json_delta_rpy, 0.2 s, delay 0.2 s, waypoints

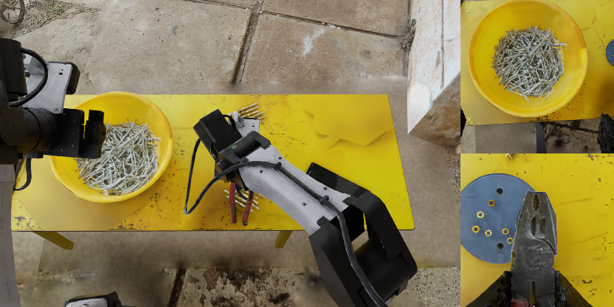R 344 -4 56, 41 -8 -91, -2 -100 8, 31. L 272 269 306, 48 -2 -88, -2 -100 1, 94. Camera 1 1 854, 42 3 -91, 8 -100 0

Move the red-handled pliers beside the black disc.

{"right": {"position": {"x": -27.7, "y": 73.6, "z": 25.0}, "rotation": {"roll": 3.9, "pitch": -4.9, "yaw": 13.7}, "grip": 0.00}, "left": {"position": {"x": 0.0, "y": 0.0, "z": 0.1}}}
